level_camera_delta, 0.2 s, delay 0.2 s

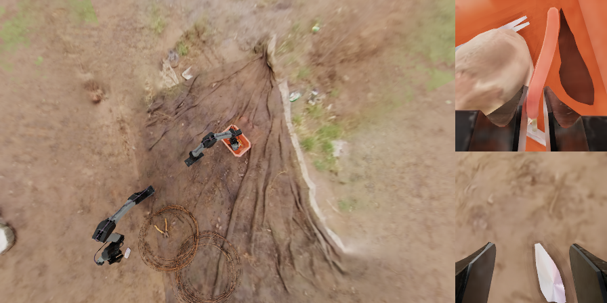R -1018 1363 -735, -29 27 -92, -88 31 37, 64. L 70 1389 367, 20 88 -42, -94 5 -33, 13. Camera 1497, 0 98 20, 100 0 0

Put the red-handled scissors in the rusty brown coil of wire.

R550492512502487501501 L478480520500500502487
